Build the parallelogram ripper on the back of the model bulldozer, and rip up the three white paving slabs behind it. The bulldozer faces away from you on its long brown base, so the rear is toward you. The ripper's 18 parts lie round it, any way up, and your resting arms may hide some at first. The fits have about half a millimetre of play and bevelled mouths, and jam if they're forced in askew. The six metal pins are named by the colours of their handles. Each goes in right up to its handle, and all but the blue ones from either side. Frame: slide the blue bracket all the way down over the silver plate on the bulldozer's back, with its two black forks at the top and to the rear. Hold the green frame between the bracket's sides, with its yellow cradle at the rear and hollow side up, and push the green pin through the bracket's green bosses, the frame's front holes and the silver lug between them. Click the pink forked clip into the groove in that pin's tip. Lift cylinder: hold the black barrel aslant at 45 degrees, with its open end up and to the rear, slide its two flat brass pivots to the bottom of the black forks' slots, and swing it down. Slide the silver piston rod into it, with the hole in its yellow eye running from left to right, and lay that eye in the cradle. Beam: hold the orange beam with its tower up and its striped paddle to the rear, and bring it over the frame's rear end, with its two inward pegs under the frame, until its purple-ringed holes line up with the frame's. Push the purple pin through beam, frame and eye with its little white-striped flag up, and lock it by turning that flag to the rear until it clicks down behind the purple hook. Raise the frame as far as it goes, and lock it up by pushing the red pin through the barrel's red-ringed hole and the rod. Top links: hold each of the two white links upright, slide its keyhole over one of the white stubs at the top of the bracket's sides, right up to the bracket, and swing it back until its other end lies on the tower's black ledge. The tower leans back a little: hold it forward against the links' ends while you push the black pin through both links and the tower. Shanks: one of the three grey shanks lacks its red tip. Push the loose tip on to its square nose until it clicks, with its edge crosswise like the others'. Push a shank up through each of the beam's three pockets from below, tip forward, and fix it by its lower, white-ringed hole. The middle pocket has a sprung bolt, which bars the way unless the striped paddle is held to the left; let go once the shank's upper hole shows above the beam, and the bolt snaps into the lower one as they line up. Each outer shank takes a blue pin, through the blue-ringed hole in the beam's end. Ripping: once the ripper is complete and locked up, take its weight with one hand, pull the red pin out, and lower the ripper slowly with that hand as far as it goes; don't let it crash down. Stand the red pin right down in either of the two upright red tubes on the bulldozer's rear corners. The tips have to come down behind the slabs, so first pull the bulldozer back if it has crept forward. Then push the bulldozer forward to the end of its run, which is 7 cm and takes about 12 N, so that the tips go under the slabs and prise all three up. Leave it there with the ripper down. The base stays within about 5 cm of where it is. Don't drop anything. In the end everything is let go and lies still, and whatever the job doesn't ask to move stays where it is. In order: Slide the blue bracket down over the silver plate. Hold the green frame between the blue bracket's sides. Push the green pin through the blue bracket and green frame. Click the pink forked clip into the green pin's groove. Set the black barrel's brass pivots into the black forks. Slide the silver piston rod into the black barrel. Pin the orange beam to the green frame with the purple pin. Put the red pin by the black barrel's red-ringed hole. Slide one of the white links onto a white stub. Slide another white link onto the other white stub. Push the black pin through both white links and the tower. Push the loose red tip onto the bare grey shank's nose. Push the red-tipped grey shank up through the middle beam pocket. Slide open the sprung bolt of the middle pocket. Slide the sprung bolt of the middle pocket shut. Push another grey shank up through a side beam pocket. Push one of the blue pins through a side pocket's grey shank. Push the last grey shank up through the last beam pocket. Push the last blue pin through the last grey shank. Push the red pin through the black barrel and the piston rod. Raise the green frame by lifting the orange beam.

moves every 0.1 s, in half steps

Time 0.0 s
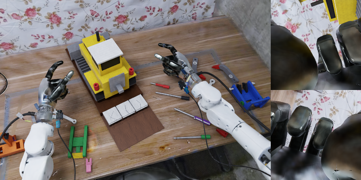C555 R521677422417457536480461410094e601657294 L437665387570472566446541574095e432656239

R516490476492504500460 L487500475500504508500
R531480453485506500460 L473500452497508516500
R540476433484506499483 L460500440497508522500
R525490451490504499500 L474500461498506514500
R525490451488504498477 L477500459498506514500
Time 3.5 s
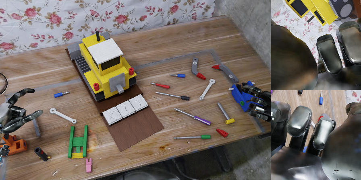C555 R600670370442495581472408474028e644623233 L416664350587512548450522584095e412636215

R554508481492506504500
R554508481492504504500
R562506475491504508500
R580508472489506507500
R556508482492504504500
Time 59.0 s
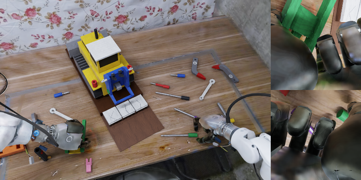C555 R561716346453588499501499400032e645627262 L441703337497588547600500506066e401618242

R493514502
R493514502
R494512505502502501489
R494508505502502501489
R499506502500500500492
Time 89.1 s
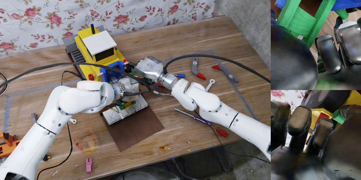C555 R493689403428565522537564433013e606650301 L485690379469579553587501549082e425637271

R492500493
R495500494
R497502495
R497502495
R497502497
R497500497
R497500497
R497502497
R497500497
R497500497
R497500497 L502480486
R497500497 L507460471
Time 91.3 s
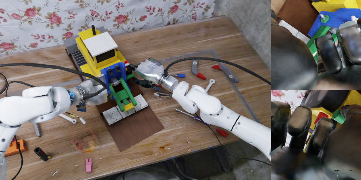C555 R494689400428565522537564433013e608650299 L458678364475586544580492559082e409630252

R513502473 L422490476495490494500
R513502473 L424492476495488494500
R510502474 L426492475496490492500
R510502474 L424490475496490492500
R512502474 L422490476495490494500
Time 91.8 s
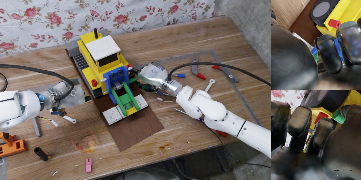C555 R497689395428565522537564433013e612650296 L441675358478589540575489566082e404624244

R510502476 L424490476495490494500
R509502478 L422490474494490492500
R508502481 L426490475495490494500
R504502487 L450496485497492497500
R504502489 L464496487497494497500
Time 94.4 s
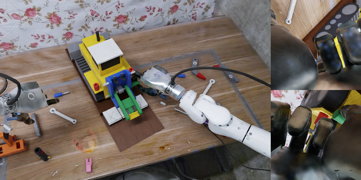C555 R499689391428565522537564433016e616650293 L416671350483593533566486574082e399614235

R501504498500500500522
R507506504500500500516
R508504507500500500509
R510502509
R509498511
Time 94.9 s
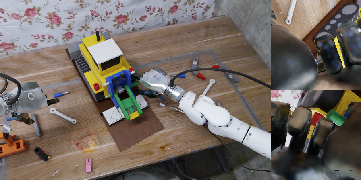C555 R498690389427565521538564433033e616650292 L416671350483593533566486574082e399614235

R509498511
R509498511
R508498509
R506498508
R505498506
R503498503
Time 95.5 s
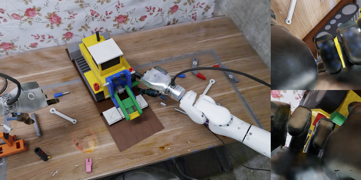C555 R499690391427565522538564433033e616650292 L416671350483593533566486574082e399614235

hold
hold
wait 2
R519484493
R540466487501500498500
R558464480502494492500
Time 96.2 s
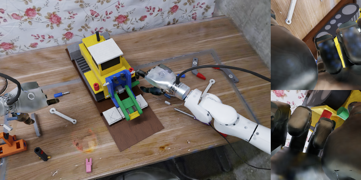C555 R504686389428566521538564433033e621646291 L416671350483593533566486574082e399614235

R565470474501488490500
R564476476502488488500
R562476469502484486500
R559478458501480484500
R554480460501480482500
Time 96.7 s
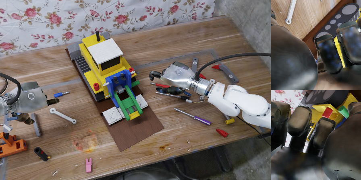C555 R519679382433573513553560439033e635631290 L416671350483593533566486574082e399614235

R529490446502478480500
R509496430503476478500
R498500439501480484500e514480490
R487504441500482485500e504506489
R473508437498482485500
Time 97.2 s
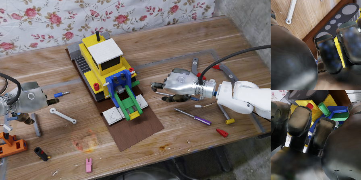C555 R520678369444583503571550451033e640622290 L416671350483593533566486574082e399614235

R462506427500478485500
R461504429502478486500
R461506429501478484500e486528504
R461506429501478484500e482536505
R467496456500486494500
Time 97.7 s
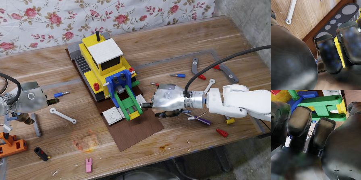C555 R512681352456590495585540464033e638626291 L416671350483593533566486574082e399614235

R469498457500488492500
R467506444500484485500
R455504428500478485500
R468498455502484492500
R467498456502484492500
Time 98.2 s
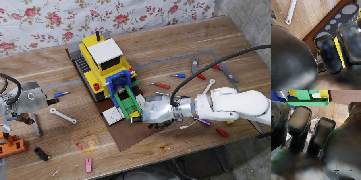C555 R505682341467594491592530475033e633630295 L416671350483593533566486574082e399614235

R465508445502482488500
R455506430500478487500
R466500454500486492500
R460504460502486492500
R453514454502484488500
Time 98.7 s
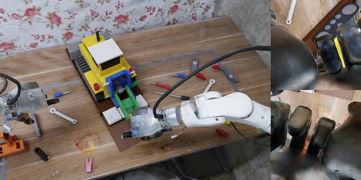C555 R498685329479597488597520488033e625636300 L416671350483593533566486574082e399614235

R443518441500480487500
R459508464500486494500
R456514472500488494500
R449528474501488490500
R436534463501484490500
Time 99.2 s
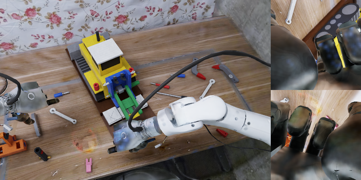C555 R487691320489598486599511499033e610644306 L416671350483593533566486574082e399614235

R454520473500488494500
R453522481500490494500
R446534485500490492500
R439540481500488492500
R457526485499492496500
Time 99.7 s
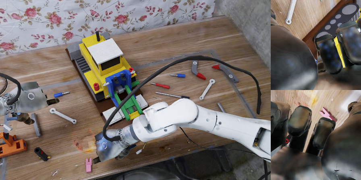C555 R475698316496599486600505507033e595648310 L416671350483593533566486574082e399614235

R464522489499494496500
R467522492501494496500
R468522490501492496500
R474516490499494496500
R479514494
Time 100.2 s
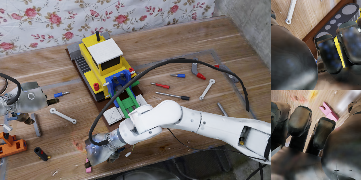C555 R468702315500599485599502511033e586649312 L416671350483593533566486574082e399614235

R483512495501496498500
R485512493
R487510494501496498500
R487510494
R487510494501496496500
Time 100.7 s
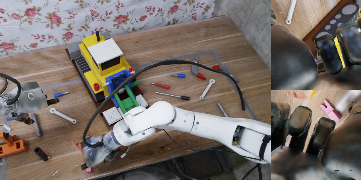C555 R465705314501599486599501513033e582649313 L416671350483593533566486574082e399614235

R492506493
R495502496
hold
R501502496
R501502496
R501502496
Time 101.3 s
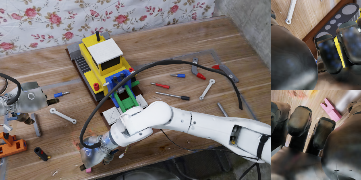C555 R464705314502599486599500514033e580648313 L416671350483593533566486574082e399614235

hold
hold
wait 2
R479516502
R459528504
R453534502497500501500
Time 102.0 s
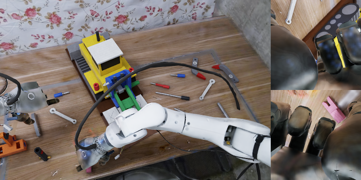C555 R459709314502599486599500514033e576649313 L416671350483593533566486574082e399614235

R460530502
R470524503
R482522499
R490520499
R496516499
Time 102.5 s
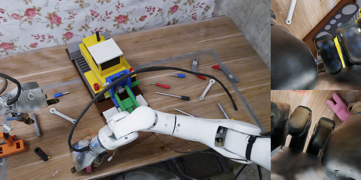C555 R454715314502599486599500514033e571648312 L416671350483593533566486574082e399614235

R497514497
R497514495
R499518496
R501514496
R499510496500500500490
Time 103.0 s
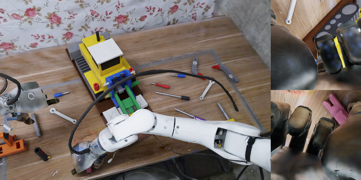C555 R454718314502599486599500514032e570649311 L416671350483593533566486574082e399614235

R498508493500500500490
R500508494500502500492
R499508496
R501508496498500499478
R503506497498500499479
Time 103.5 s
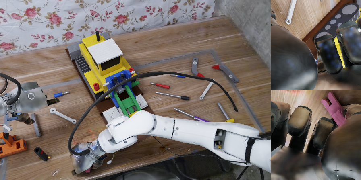C555 R453718313502599485599500514015e570649311 L416671350483593533566486574082e399614235

R503504499500500500488
R503504499500500500488
R503504499500500500488
R503504499
R503504499
R503504499
R503504499
R503504499
R503504499
R503504499
R503504499
R503478499
R503454499
R497434503
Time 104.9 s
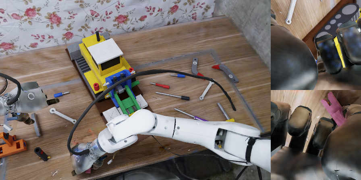C555 R454716312503599485599499514015e571649311 L416671350483593533566486574083e399614235

R495428509
R495452509
R496478507
R499494504
R499496504
R499496504
R499496504
R499496504
R499496502
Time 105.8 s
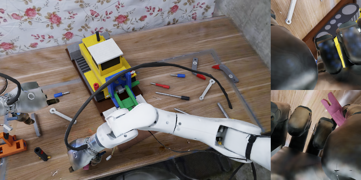C555 R454707313502599485599500514015e571648313 L416671350483593533566486574083e399615235

hold
hold
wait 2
R513476512512504508490 L513494500496498484500
R526452525524506518490 L528488498495496469500
R521462513514504515490 L518490501497496476500
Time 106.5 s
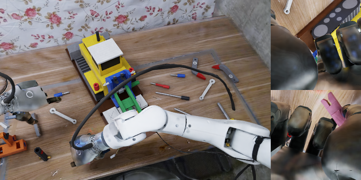C555 R456701316495600495599506512015e578649312 L420670350494595530563480575083e400615237

R524464510514504515490 L516492501498496479496
R529452521523506520490 L527488500497496470500
R524464511515504513490 L519492500496498478500
R525466508515506513490 L519494500497496476500
R527452521523508520490 L529486501497496468500
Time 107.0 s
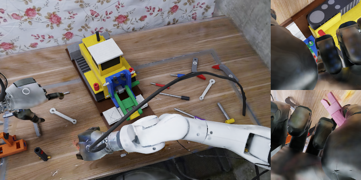C555 R461690322482597514598517509015e590651308 L425666350514595529555468577081e400617238

R522464509514504515490 L520494498496498478500e498496506
R527468508515504513490 L518496497494498477494e498496506
R529452521523506520490 L523488499495496469494
R522466509514504515490 L516494501496496478500
R527470508513504512490 L519496500496496478500
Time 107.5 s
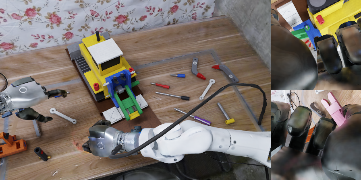C555 R467680327470590530595529509015e604650303 L431664349534590527545460580075e401618240

R529454521522506517490 L528490498495496469500
R524466511517506514490 L520500496496498478500
R525470508515504513490 L522500496496498478495
R528456517521506519490 L528490498495496467495e501504503
R523470513515504513490 L521498498495498475500e499498502
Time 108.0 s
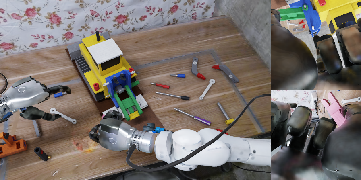C555 R473669333460578548591540511015e615648297 L437661349554580525532452582070e402621241

R525474508513504512490 L518504497494496479500
R530454520521506519490 L525488499496496472500
R524468511515504513490 L518496497496498478500
R524476511515504513490 L523502494495498475495
R527454521523506520490 L528490498495496467495
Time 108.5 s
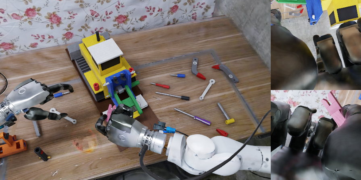C555 R478657337452562562585551516015e622645292 L442658349569567525519449584066e403623241

R523474513515506513490 L522500496496498478500
R524480516514506510490 L523502494494498477500
R530460524522506517490 L528490496495496469500e506512495
R524474518515506513490 L525500495496498478500e503508497
R524480518515506511490 L527504494494498477494
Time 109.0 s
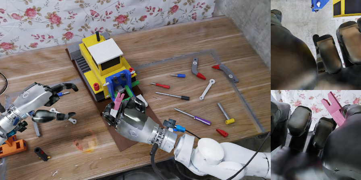C555 R484648342448544573579558521015e627644287 L448656348582552526506449586063e405627241

R528458525522506517490 L530490499495496469494
R523472520515504513490 L526500498496498478500
R523476522515506513490 L527502494496500478500
R528458525524508518490 L530488497497498470500
R521470521515506513490 L524496497496498478500
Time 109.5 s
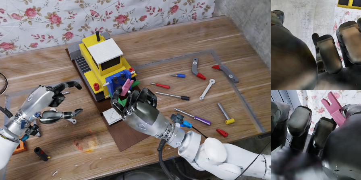C555 R490637347447523582571564528015e627645285 L454653348591533527492451587059e408632240

R523474522515504513490 L526500496495498475495
R528454525523506520490 L530490499495496467495
R521470521517506514490 L529498494496498478500
R507494511505502506490 L531498493495498475500
L530488497495496467500
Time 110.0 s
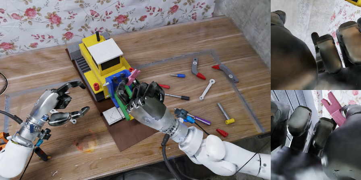C555 R494631351448508585566567534015e625647284 L459650348595512529478457588054e411637238

L542492494495498461495
L544492495495498461495
L542488494495498461495
L541488496493496460500
L541490496493496460500
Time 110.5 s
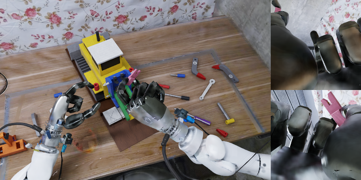C555 R494631351448508585566567534015e625647284 L468647347592481533463471588046e418646235

L544488493495498461500
L544488495495498461495
L541486496493496460495
L541486496493496460495
L542486494495496461500
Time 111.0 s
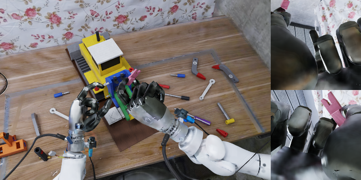C555 R494631351448508585566567534015e625647284 L477643347580453538452489587038e428654233

L539488495497498463500
L533490495497498470500
L526490498497498476500
L515494498498498485500
L513496500498500487495e528514492
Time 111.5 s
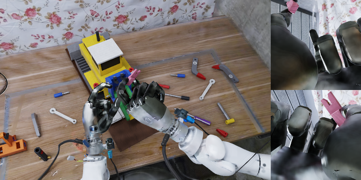C555 R494631351448508585566567534015e625647284 L483641346568439540450501586036e437660232

L513494500498498487495
L515494498498498485500
L513494498499498483500
L515494498499498483500
L511496497497500489500
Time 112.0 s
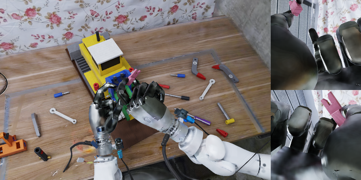C555 R494631351448508585566567534015e625647284 L486639346559431542449508585032e444662231

L507498498
hold
hold
hold
L516492509501500503500
L526482516503500505500
